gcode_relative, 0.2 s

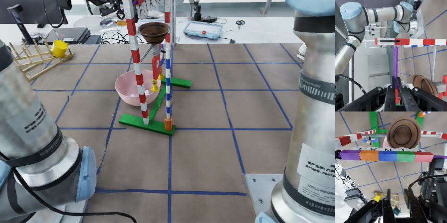R 524 135 471, 11 38 -92, -96 26 -1, 32. L 424 112 424, -26 -93 -25, 8 24 -97, 7. Camera -133 -7 579, 68 2 -73, 2 -100 -2

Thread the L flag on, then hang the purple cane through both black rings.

T1 G91 G1 X0.0 Y0.0 Z0.0 A0.0 B0.0 C0.0 S31.6
T2 G91 G1 X0.0 Y0.0 Z0.0 A0.2 B0.2 C-0.3 S0.0
